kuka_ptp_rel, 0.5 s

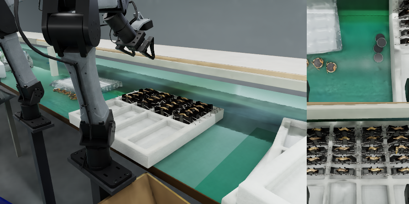R joints 34 71 76 -55 23 26, 301 -103 279, 70 1 -72, 0 -100 -1, 98. L joints 13 76 99 -84 7 10, 273 270 323, 49 -2 -87, 0 -100 2, 98. Camera -288 -689 400, 70 63 -35, 67 -74 0

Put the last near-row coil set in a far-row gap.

R: PTP_REL {A1 -0.24, A2 -0.07, A3 0.06, A4 -0.07, A5 -0.38, A6 -0.43}
R: GRIP(97.8)
